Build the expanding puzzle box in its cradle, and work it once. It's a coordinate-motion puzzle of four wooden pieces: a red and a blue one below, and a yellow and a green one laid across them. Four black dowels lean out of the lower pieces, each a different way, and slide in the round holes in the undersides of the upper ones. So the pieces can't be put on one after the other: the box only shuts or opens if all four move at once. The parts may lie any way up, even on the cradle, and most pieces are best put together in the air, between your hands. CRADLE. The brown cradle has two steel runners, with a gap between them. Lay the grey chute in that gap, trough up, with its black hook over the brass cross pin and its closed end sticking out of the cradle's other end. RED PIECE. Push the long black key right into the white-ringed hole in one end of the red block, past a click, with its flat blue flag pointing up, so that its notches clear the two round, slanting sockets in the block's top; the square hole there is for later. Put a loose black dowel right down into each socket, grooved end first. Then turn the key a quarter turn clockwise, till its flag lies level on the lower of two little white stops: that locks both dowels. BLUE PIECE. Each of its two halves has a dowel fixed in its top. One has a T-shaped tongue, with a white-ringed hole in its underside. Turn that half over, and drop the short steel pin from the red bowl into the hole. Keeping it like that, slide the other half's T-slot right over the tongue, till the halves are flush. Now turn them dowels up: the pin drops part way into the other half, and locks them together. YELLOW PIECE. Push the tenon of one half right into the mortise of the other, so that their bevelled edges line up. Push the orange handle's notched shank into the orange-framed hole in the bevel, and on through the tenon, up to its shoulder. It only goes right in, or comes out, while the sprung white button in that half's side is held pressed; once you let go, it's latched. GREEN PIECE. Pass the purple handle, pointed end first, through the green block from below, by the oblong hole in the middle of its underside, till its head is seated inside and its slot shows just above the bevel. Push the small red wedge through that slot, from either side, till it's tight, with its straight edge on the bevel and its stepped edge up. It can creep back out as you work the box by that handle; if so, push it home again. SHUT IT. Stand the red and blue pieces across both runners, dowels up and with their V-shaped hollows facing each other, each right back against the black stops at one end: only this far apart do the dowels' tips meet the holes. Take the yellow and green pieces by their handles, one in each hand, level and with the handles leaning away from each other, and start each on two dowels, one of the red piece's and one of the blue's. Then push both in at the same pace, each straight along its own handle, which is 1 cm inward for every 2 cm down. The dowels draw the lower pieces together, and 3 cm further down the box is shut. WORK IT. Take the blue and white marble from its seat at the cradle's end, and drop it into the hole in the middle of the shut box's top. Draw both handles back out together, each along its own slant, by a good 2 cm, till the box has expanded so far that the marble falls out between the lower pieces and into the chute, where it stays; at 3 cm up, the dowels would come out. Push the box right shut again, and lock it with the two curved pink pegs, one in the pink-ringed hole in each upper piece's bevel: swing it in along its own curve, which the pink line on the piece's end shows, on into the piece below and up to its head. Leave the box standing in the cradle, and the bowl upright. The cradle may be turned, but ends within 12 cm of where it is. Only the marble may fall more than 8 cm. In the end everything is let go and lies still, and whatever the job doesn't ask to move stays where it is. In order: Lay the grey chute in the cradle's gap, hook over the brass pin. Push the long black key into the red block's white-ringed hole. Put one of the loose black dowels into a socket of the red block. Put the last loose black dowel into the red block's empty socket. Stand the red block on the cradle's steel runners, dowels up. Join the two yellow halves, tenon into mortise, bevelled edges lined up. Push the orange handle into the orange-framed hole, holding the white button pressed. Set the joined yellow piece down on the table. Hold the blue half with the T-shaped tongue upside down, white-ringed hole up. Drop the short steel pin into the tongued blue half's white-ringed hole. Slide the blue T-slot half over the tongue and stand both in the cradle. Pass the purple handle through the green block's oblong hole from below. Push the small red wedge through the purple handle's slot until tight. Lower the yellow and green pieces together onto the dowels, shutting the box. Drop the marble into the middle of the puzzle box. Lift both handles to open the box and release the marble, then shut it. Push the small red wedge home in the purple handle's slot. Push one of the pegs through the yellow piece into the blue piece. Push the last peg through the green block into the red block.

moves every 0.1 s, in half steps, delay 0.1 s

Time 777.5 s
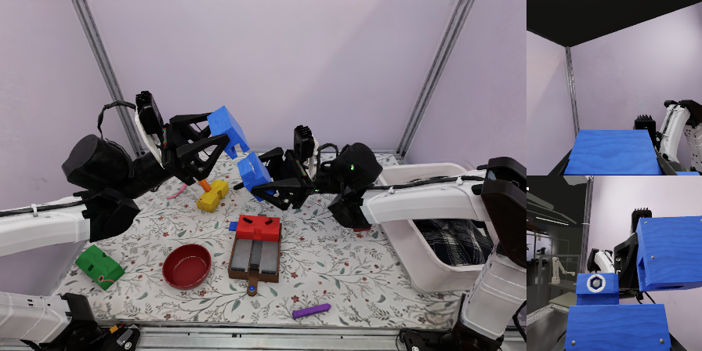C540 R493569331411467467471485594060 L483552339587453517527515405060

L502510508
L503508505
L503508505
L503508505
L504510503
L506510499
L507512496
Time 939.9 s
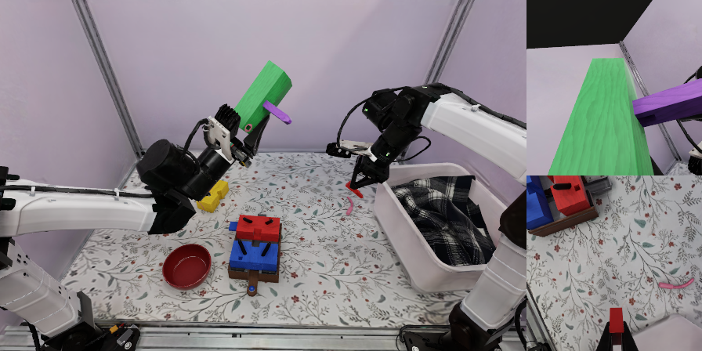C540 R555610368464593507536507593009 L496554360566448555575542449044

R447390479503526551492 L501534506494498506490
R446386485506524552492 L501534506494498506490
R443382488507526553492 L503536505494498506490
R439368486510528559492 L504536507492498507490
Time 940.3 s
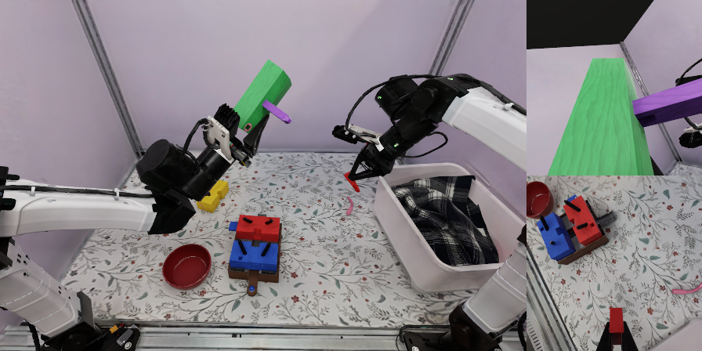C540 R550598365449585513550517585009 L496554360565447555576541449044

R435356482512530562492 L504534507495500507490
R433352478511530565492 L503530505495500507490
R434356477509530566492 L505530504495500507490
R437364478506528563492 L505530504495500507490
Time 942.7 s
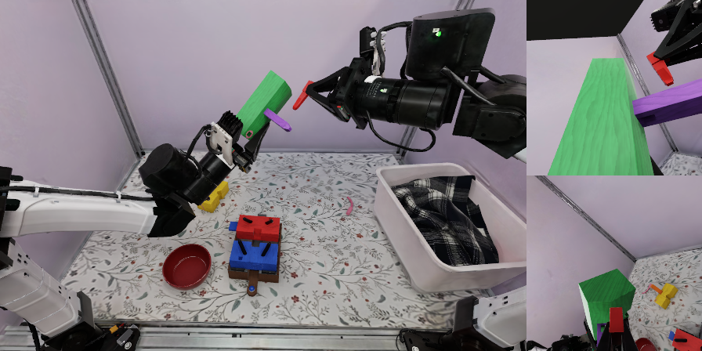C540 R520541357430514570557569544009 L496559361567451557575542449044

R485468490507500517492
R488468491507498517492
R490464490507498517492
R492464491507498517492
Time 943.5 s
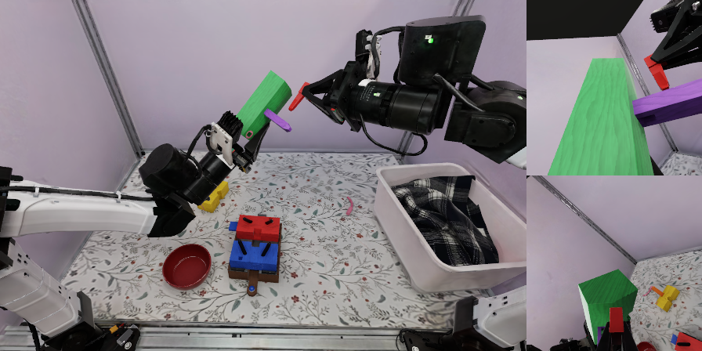C540 R518542357430513571557569544009 L496559361567451557575542449044

R495460487506496515492
R495460487506496515492
R495460487506496515492
R496460489506496515492
R495460487506496515492
R496462489506496515492
R496464489505496513492
R499466489505498513492
R499468489505498513492
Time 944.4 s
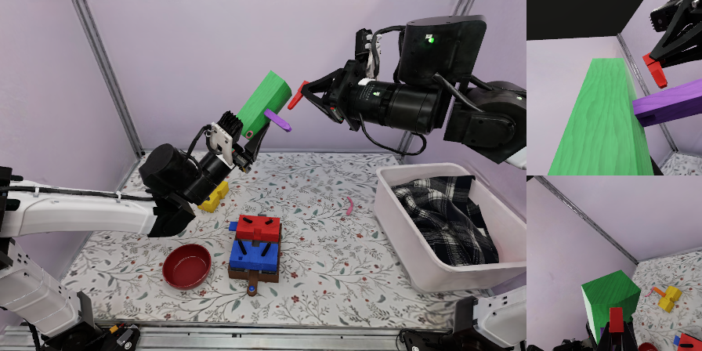C540 R518541357430512571556570544009 L496559361567452557575542449044

R499468489504498511492
R500468491504498511492
R500468491504498511492
R500468491504498511492
R500468491506498510492
R500470491506498510492
R500470491506498510492
R500470491504498511492
R500470491504498511492
R500470491506498510492
R500470491506498510492
R501474493506498510492
R501476493506498510492
R501476493504498511492
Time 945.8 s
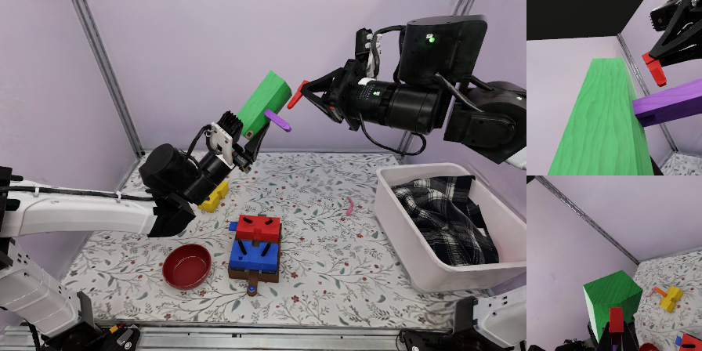C540 R517541356430511570556570544009 L496559361567452557575542449044

R501474490504498511492
R501470490506498510492
R501470490506498510492
R502470492506498510492
R502470492506498510492
R503470489506498510492
R503470489506498510492
R502470492506498510492
R501470490504498511492
R503470489506498510492
R503470489506498510492
R504470491506498510492
R502470492506498510492
R501470490506498510492
R501470490506498510492
R503470489506498510492
R504470491506498510492
R502470492506498510492
R502470492506498510492
R503470489506498510492
R503470489506498510492
R502470492506498510492
R501470490506498510492
R503470489506498510492
R501470490506498510492
R504470491506498510492
R502470492506498510492
R503470489506498510492
R501470490506498510492
R501470490506498510492
R495478491505498513492
R480492493504502516492
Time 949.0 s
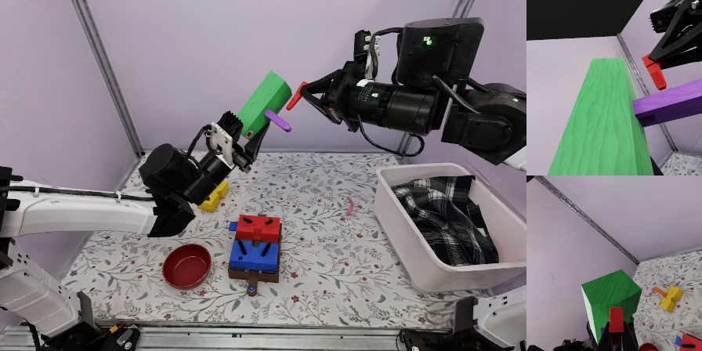C540 R517542357430511570556570544009 L496559361567452557575542449044

R475500491505502518492
R479490491505502518492
R493474495507502517492
R501460497507502517492
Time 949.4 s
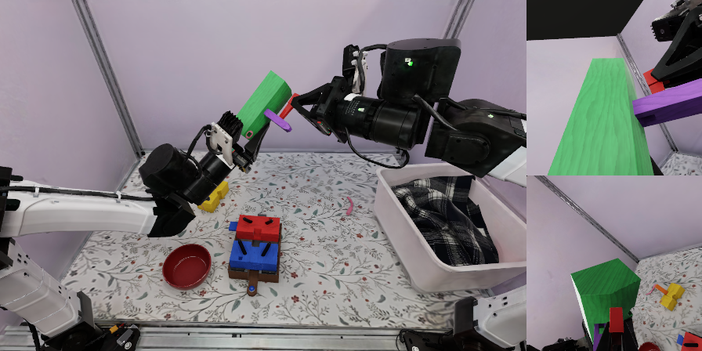C540 R514547356430511570556571544009 L496559361567452557575542449044

R502464495506502515492
R502468495504500511492
R501472493504500511492
R501472493504498511492
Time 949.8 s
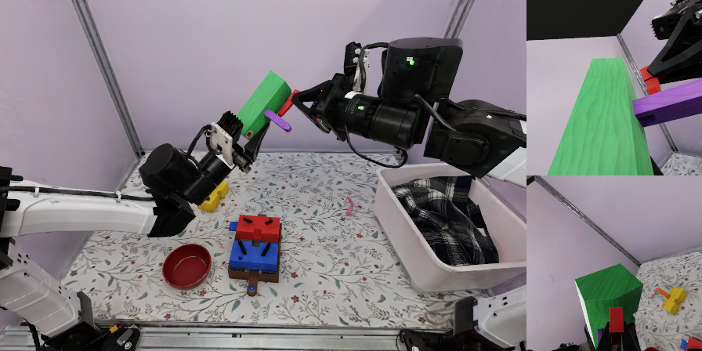C540 R514545357431509572555571544009 L496559361567452557575542449044

R501472493504498511492
R501472493504498511492
R501472493504498511492
R501472493503498510492
R501472493503498510492
R501472493503498510492
R501474493503498510492
R500472491503498510492
R501474493503498510492
R501474493505498509492
R501474493505498509492
R501474493505498509492
R501474493503498510492
R501474493503498510492
R501476493504498507492
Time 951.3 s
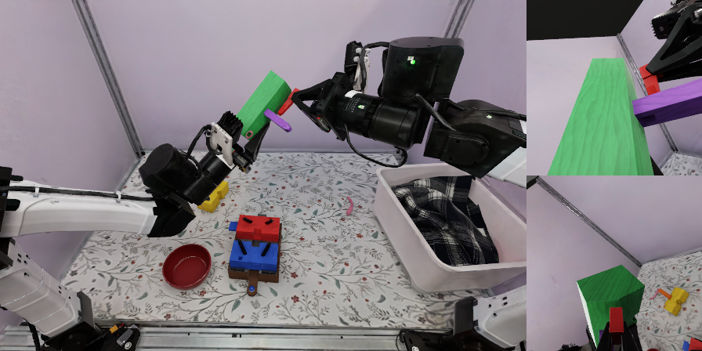C540 R514545357431508572554572544009 L496559361567452557575542449044

R501478493504498507492
R501478493504498507492
R501480493504498507492
R501480493504498507492
R501482493503498505492
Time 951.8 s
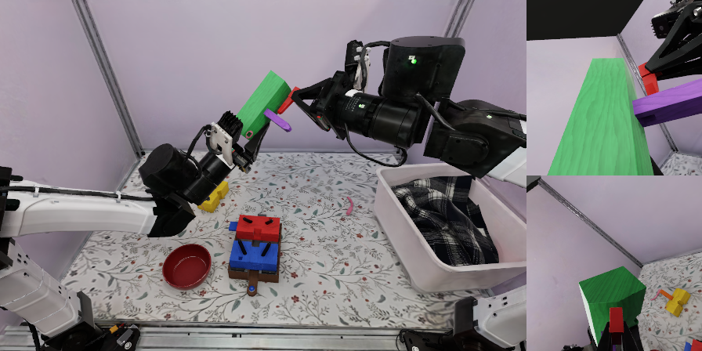C540 R514544357431507572553572544009 L496559361567451557575542449044

R501484493503498505492
R501484493
R501484493
R501482493503498505492
R501482493503498505492
R498480492503498505492
R495478491503496505492
R493476492504496507492
R492474493506496506492
R493472492506496506492
R493470492506496506492
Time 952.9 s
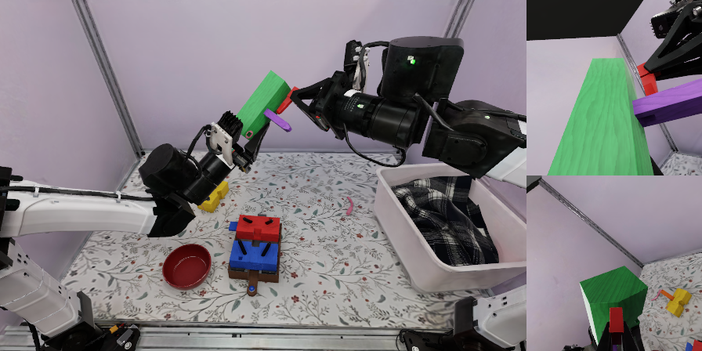C540 R513544357431507572553572544009 L496559361567451557575542449044

R495468491506496506492
R498468492507496508492
R500470491506496506492
R500472491506496506492
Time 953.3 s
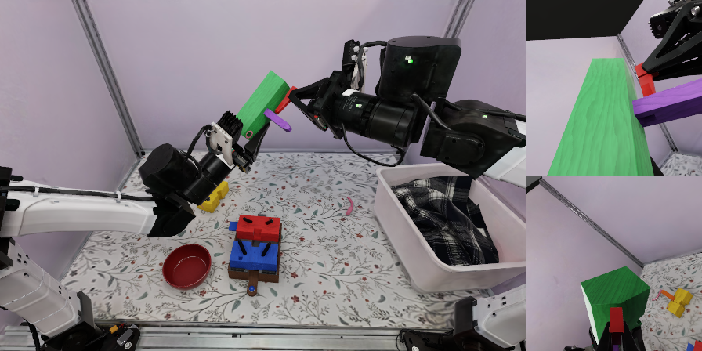C540 R513544357430507572553572545009 L496559361567451557575542449044

R500472491506496506492
R500472491506496506492
R500474491506496506492
R500474491506496506492
R500474491506496506492
R500474491506496506492
R500474491506496506492
R500476491505496504492
R500478491505496504492
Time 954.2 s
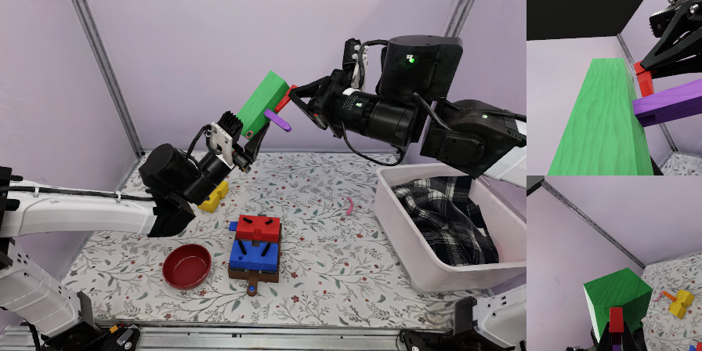C540 R513543357430505572552573545009 L496559361567451557575542449044

R500478491505496504492
R500478491505496504492
R500478491505496504492
R500478491505496504492
R500480491505496504492
R500480491
R501482493
R502484495
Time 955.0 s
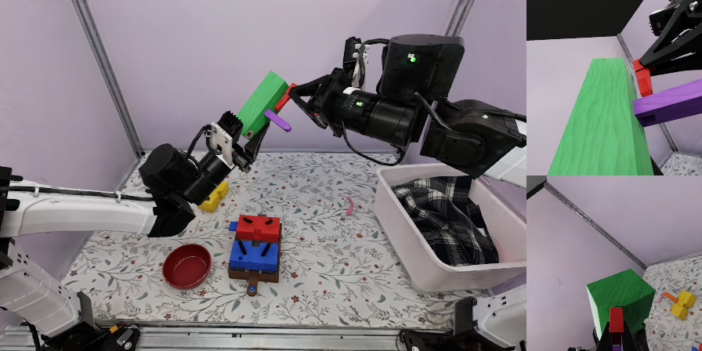C540 R512542357430504571551573546009 L496559361567451557575542449044

R502484495
R502486495
R502488495
R503492496
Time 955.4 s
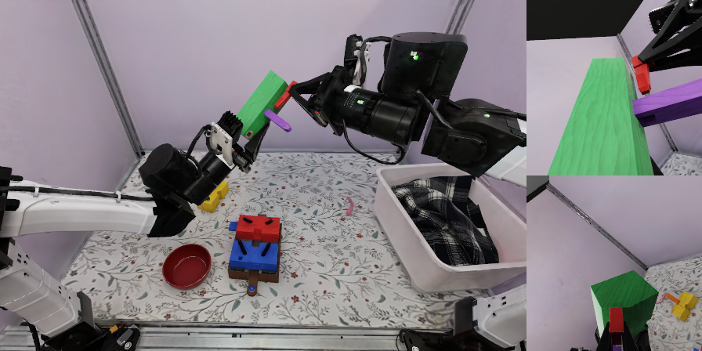C540 R512541356430503571551573546009 L496559361567451557575542449044

R503494496
R503494496
R501494497
R501494497
R502496499
R502496503
R502498503500500500492
R500500504
R500502504
R499502507498500501492
R499504507
R498506508
R498506508498498501492
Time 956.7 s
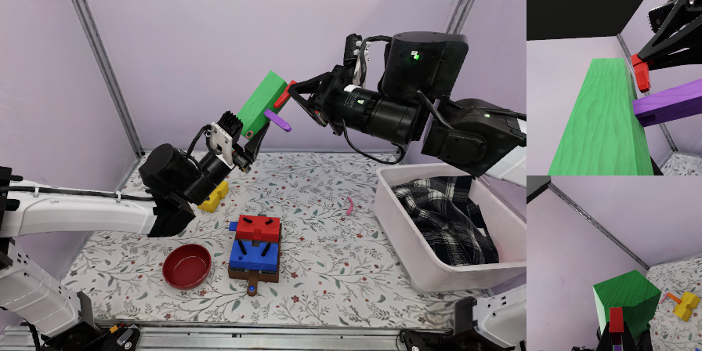C540 R512541356429503571550573547009 L496559361567451557575542449044

R496508509
R496510509
R496512509
R497514511
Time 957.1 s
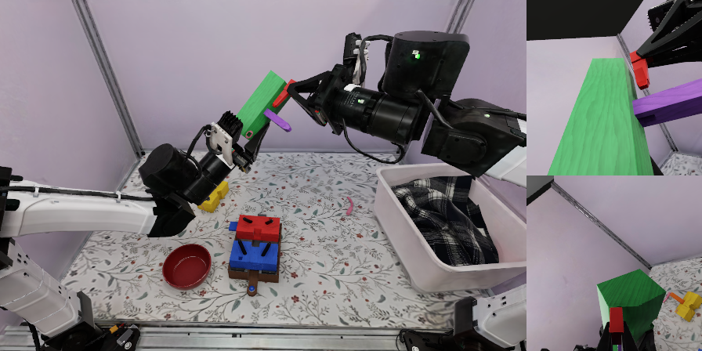C540 R512540355428502569548573548009 L496559361567451557575542449044

R500514512
R500514512
R500516512
R500516512
R500516512
R500516512
R500516512
R499516510
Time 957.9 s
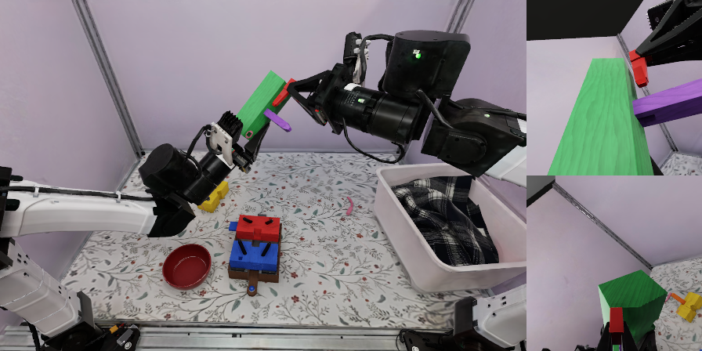C540 R512540356428501569548573548009 L496559361567451557575542449044

R498516508
R496514505
R497512502
R497512502
